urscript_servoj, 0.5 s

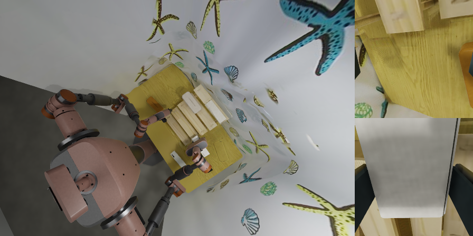R joints 129 -102 -98 -91 0 116 102, 479 -156 211, 25 13 -96, -97 0 -25, 51. L joints -108 -92 165 -115 15 118 30, 403 141 192, 49 9 -87, -87 16 -48, 78. Camera 397 -25 1243, 5 8 -100, 84 -54 0
servoj([2.2552, -1.7717, -1.7030, -1.5900, 0.0008, 2.0233, 1.7807]) # right
rq_move(90) # right
servoj([-1.8788, -1.6041, 2.8870, -2.0087, 0.2636, 2.0622, 0.5258]) # left
rq_move(0) # left

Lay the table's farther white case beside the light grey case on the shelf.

servoj([2.6508, -1.8761, -1.7404, -1.1053, 0.0754, 1.9327, 1.8766]) # right
rq_move(222) # right
servoj([-1.6154, -1.5209, 2.5919, -2.0699, 0.3065, 2.0342, 0.5090]) # left
